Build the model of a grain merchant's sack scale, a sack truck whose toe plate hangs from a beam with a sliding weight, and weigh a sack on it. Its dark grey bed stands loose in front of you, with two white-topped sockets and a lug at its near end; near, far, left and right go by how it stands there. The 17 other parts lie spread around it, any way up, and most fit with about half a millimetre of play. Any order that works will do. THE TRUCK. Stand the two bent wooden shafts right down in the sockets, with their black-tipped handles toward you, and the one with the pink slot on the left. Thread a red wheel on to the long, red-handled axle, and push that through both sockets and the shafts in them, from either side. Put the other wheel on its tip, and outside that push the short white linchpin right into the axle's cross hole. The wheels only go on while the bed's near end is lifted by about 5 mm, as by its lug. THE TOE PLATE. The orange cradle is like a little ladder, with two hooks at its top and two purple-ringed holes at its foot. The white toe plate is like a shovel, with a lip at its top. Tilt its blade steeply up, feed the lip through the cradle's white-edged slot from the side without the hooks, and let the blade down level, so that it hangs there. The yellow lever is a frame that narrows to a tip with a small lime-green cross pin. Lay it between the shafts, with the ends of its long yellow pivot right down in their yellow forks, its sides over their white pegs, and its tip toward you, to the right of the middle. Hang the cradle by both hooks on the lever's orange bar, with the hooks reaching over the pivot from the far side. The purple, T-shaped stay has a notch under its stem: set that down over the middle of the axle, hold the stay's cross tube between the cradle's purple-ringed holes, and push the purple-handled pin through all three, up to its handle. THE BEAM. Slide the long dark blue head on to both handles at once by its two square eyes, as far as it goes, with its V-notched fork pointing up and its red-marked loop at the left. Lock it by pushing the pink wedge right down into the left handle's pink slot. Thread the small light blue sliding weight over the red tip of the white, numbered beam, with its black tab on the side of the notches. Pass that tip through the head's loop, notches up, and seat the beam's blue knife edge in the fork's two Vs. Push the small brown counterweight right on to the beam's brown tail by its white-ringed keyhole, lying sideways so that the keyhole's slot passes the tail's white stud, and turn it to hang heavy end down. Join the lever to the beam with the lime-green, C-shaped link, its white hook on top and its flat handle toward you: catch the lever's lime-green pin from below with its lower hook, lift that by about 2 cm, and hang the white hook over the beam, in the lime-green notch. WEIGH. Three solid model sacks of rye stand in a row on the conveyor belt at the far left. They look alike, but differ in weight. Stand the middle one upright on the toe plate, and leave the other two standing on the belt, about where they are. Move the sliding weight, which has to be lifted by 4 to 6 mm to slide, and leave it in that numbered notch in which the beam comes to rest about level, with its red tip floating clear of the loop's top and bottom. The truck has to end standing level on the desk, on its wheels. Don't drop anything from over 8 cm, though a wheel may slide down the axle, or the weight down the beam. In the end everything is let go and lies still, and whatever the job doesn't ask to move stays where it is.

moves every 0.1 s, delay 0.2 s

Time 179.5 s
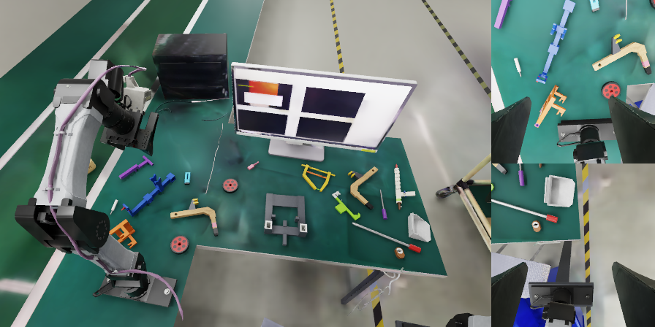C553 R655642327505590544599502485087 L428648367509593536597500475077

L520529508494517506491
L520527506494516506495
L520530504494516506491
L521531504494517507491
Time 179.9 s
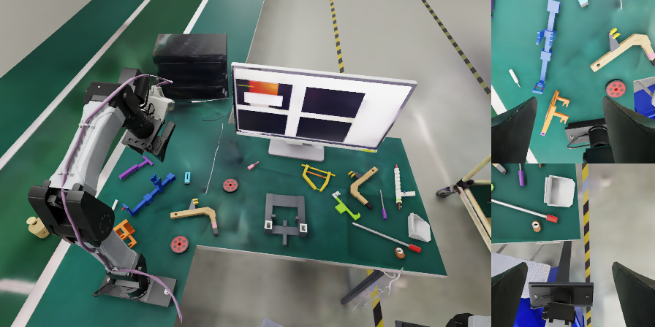C553 R655642327505590544599502485087 L434658370509596527592502460066

L519527502494516506495
L520529501494517506492
L521531500494518506492
L519528498495516506495
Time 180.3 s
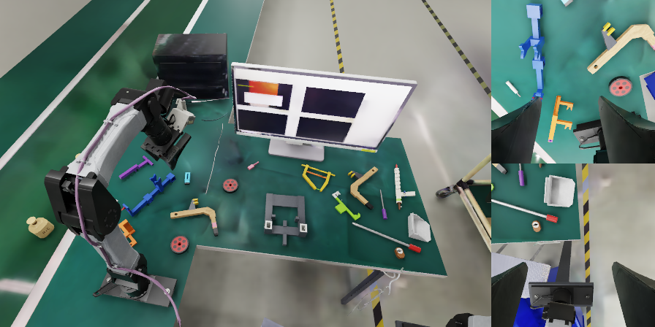C553 R655642327505590544599502485087 L441668371507598518583504444055

L519530496494517506491
L520531494494518507491
L518528494495516506495
L518530492494517506500
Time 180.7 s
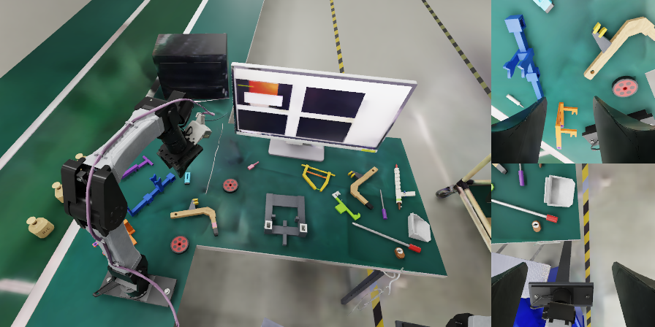C553 R655642327505590544599502485087 L448678370504599510572505431042

L518531491494518507500
L516527491495516506500
L516529489494517506500
L515530487495518506500
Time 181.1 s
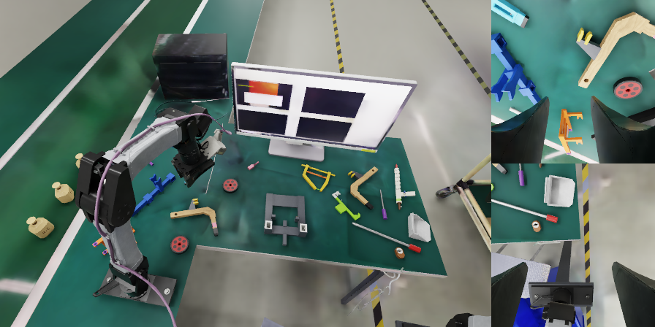C553 R655642327505590544599502485087 L454688367498600503559503419042

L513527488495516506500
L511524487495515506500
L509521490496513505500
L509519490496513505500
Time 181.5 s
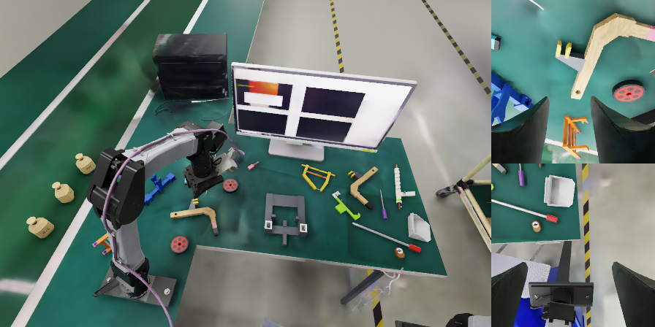C553 R655642327505590544599502485087 L458696364493600498546502411042

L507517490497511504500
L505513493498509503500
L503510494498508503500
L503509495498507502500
